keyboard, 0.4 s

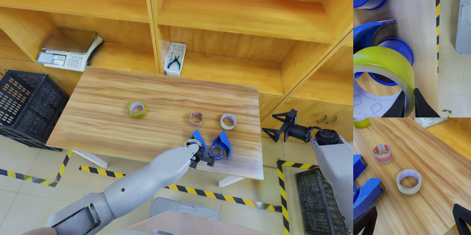R 435 734 347, -64 50 58, 68 0 74, 90. L 71 844 217, 4 98 18, -29 18 -94, 12. Base. Head 11 63. Camera 946, 0 89 46, 100 0 0

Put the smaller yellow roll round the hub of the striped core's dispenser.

L> d4 f5 s7 k1 x12
